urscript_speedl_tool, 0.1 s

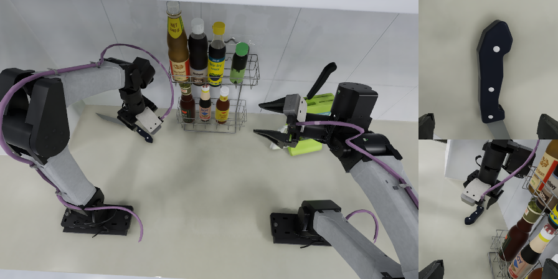R 139 418 305, -93 19 30, 23 -33 92, 61. L -226 626 433, -9 99 6, -60 -1 -80, 64. Camera 716, 2 86 51, 100 -3 0

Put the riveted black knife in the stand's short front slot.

speedl(in_tool([0.000, 0.000, 0.000, 0.00, 0.00, 0.00]), a=5) # right
rq_move(78) # right
speedl(in_tool([0.021, 0.032, 0.086, -0.09, 0.03, 0.01]), a=5) # left
rq_move(70) # left
